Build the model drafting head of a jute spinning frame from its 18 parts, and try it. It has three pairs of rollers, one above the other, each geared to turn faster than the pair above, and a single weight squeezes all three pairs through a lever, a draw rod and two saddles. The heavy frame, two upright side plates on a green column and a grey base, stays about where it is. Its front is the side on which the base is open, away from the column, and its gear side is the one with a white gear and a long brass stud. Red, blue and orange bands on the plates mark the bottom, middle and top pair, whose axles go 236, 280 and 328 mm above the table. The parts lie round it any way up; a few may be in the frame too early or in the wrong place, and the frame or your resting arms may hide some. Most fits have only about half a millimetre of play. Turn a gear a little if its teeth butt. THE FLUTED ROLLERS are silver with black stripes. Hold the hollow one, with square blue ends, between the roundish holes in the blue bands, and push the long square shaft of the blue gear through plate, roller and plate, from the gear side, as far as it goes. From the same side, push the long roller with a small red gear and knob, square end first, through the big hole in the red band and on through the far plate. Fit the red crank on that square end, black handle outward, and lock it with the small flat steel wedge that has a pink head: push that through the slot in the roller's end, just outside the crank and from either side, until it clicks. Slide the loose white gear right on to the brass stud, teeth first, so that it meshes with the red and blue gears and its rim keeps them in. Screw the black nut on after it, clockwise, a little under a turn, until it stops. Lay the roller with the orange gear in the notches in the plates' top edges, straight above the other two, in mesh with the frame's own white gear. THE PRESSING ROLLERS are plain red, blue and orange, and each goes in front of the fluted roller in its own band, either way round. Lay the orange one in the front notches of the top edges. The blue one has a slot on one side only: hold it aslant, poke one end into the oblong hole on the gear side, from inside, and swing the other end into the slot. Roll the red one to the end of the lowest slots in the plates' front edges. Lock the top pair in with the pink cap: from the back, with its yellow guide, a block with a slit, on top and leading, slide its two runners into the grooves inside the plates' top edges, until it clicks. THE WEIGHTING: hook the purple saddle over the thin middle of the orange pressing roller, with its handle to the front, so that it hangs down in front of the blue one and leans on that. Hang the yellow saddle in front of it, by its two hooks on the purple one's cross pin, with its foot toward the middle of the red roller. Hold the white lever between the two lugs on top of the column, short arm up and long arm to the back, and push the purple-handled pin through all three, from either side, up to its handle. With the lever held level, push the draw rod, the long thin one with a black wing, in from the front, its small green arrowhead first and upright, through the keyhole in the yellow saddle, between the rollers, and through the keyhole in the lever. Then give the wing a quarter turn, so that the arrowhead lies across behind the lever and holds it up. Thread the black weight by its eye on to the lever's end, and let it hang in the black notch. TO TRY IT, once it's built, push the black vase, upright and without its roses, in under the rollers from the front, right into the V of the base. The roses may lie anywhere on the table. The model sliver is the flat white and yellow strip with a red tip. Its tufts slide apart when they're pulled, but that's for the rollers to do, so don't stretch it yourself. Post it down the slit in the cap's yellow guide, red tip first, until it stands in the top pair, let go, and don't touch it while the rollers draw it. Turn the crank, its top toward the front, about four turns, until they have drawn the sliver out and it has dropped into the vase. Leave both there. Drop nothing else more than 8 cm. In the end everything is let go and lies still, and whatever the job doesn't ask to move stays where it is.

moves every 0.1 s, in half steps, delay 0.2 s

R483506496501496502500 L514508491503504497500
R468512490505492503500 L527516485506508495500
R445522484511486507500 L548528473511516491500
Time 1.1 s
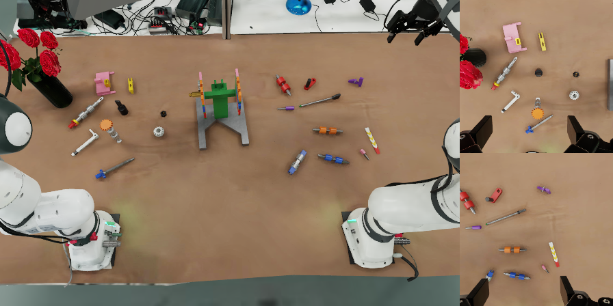C567 R638684420494600497600506494085e631626304 L375677434501600495600499498084e367630320

R428526476515480511500 L563534460517522486500
R417528465520472515500 L570536447522530482500
R414528459525466518500 L570536437526534478500
R413528455529462520500 L567536434529538479500
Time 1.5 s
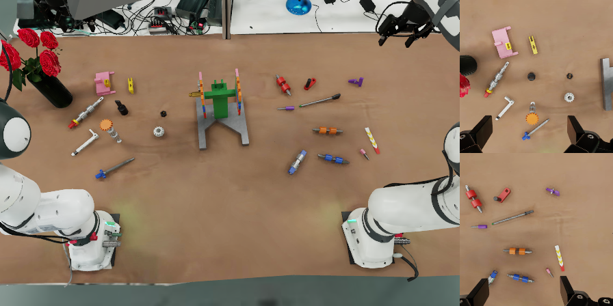C567 R629688420491600500600509502085e630626300 L383682433506600500599494489084e368629314

R413528452532460520500 L564538433530538477500
R416528453532460520500 L560538437530538477500
R418528454532460520500 L555536441530538477500
R423528457531460521500 L552534447531538474500
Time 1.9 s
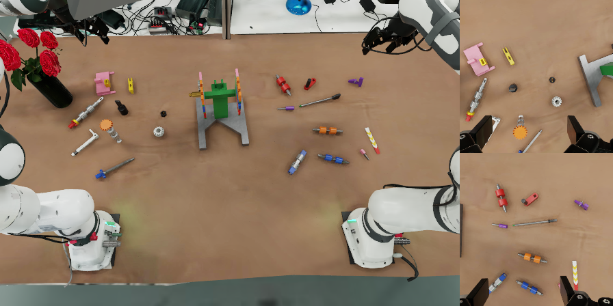C567 R616692416480597510596517523085e629626290 L394687426519598511594485468084e370626300

R427526462531460521500 L550530451531538474500
R431524464531460521500 L551528452531536474500
R432522465531460521500 L551526452531536474500
R436518467531462521500 L553524454531536474500
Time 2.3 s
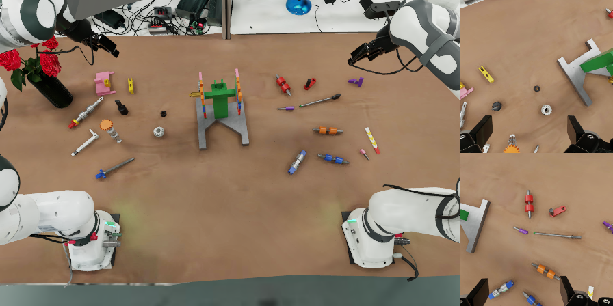C567 R604697412468593518587521545085e630626281 L402692421534592518583480448084e370626289

R440514469531462521500 L553524454531538474500
R439514467532462523500 L554522455534538475500
R438514466532460523500 L554522455534538475500
R435516466534460522500 L554522455532536473500
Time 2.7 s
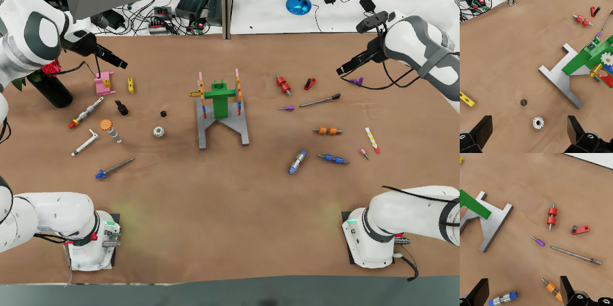C567 R594701409455586522573522565085e633627276 L411697416549584522568479430084e368627282

R433516467532462520500 L554520455531536474500
R431516467531462521500 L558522454531536474500
R429514465531462521500 L563522453531536474500
R425516466531462521500 L566524451531536474500
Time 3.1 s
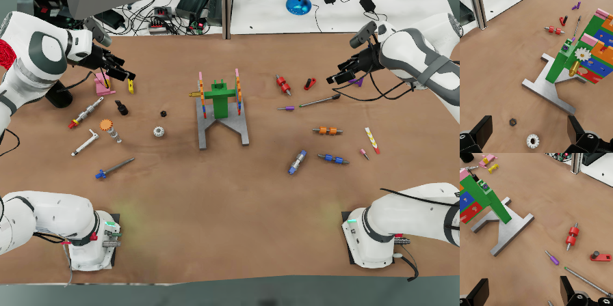C567 R583705406441578523556518581085e637628275 L419702411564574521550482415084e365627280

R422518466532462523500 L566526451531536474500
R421520467531462521500 L567526452531534474500
R423522470529464520500 L565526456528530477500
R446516482523474515500 L547518469520520483500
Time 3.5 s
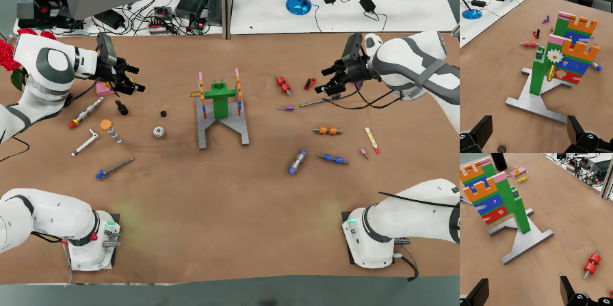C567 R571709400429568519536511593085e640628277 L429708403576562517530489405084e362627280

R453516487517480512500 L539516478514512488500
R458514493515484508500 L531512487511508491500
R458512493515486508500 L529510491509506492500
R462512495512490508500 L528510493509506492500
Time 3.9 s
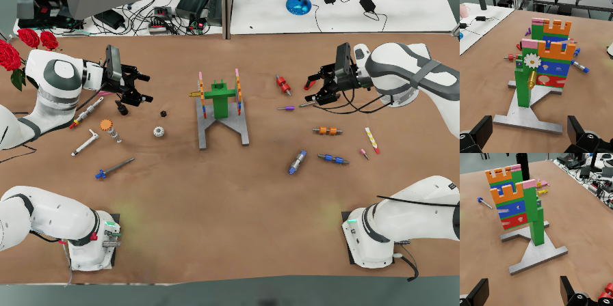C567 R562712397422561515522504597085e642627280 L436711398582556513519495402084e360627281

R476510499508494506500 L520506499506502495500
R482508500507496505500 L513504503505500496500
R483504501507496505500 L507500505
R483504501507498505500 L507498505
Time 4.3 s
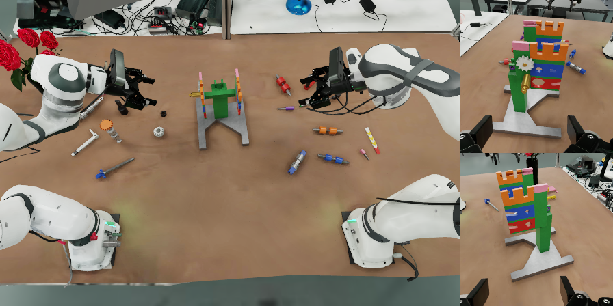C567 R557714395420559513517501599085e641627282 L438712397583555512516496401084e360627281

R482504500507498505500 L505498506
R482506500507498505500 L505498506
R482506500507498505500 L505498506
R486504502505498503500 L505498506
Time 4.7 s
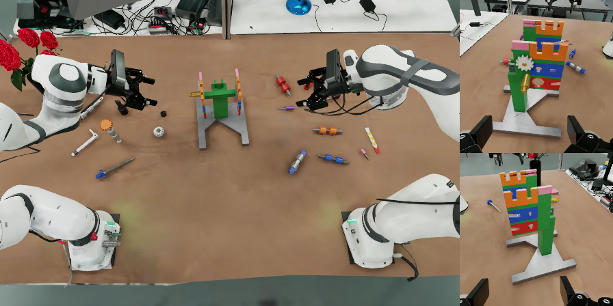C567 R555714394419557512515499599085e641627284 L438712397583555512516496401084e360627282

R493504504 L505498506
R497500505 L505498503
R498498507
R498496507
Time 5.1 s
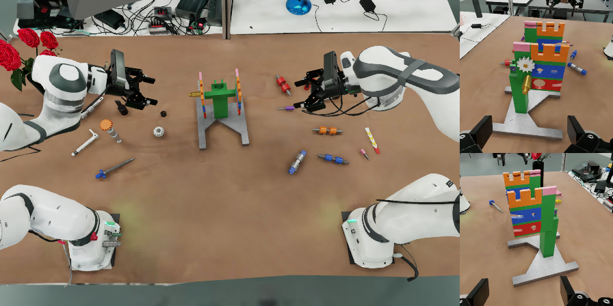C567 R553715394419557511513499599085e640627285 L439712397583554513517497401084e360627282

R498496507
R498496507
R498496507
R498496507
R497498505
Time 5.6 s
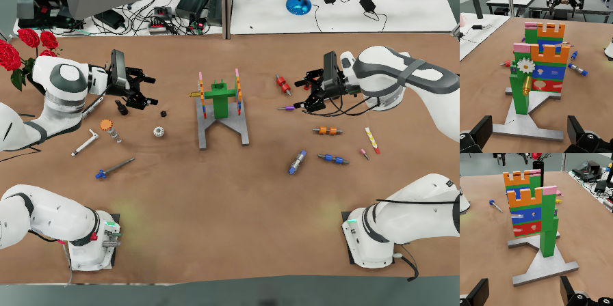C567 R553715394419557512513499599085e640627285 L439712397584553513517498402084e360627282

hold
hold
hold
hold
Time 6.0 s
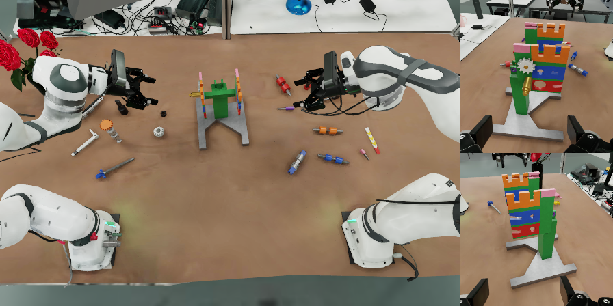C567 R553715394418556513514498599085e640627285 L439712397584553513517498402084e360627282

hold
R505516493502496496500 L485508492
R508530485501492492500 L470514486497500503500
R514550473502484483479 L447520474494498502460
R517566465502476475479 L430522462493498504460
R521568462503472472479 L414522449489500506460
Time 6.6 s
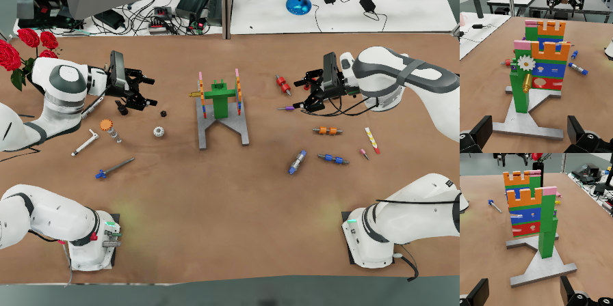C567 R553718394419557512511496599085e640626286 L437714397584553514518496402083e359627281

R518562462503470472495 L403516440485500507467
R515554462501470473500 L404510437484500508481
R515552462501470473500 L404510434481498508492
R516550463501470473500 L407512435481498508500
